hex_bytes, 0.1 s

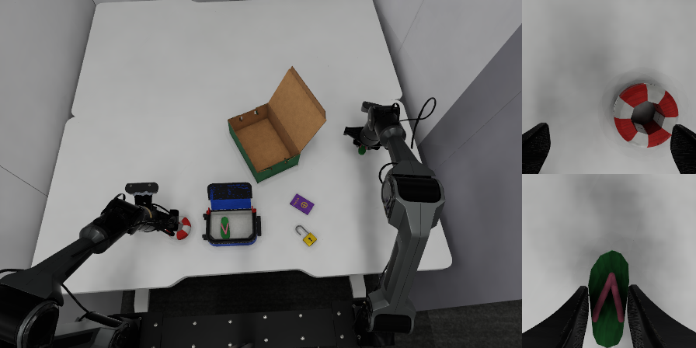R 315 872 530, 8 97 23, 95 -1 -32, 26. L -284 849 275, 0 97 26, 100 0 -1, 90. Camera 939, 0 90 44, 100 1 0

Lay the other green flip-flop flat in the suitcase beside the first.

77B80A7C68227F9783C99800800800800800800189
